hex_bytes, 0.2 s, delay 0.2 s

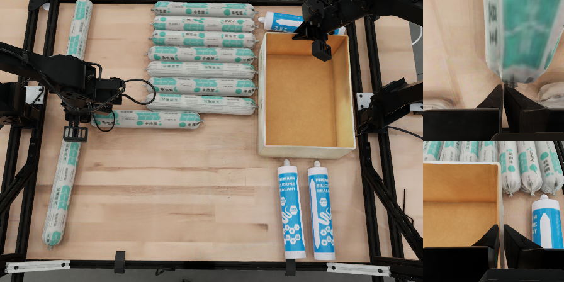R 225 813 494, -63 78 3, 4 -1 100, 3. L -336 895 306, -23 97 0, -2 0 -100, 0. Camera 915, 1 97 25, 100 -1 0

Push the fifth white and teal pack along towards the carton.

800800800800800800FFF8AD8087D8800800800FFF
